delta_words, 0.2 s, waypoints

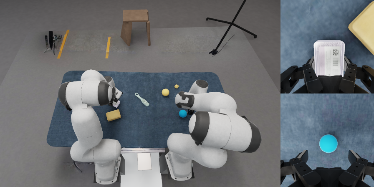R 356 1046 504, 0 100 1, 5 1 -100, 85. L -226 1154 613, 0 100 0, -46 0 -89, 56. Camera 1181, 0 86 52, 100 0 0

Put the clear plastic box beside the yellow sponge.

R right 0 close 1 L up 8 tipaway 0 open 26
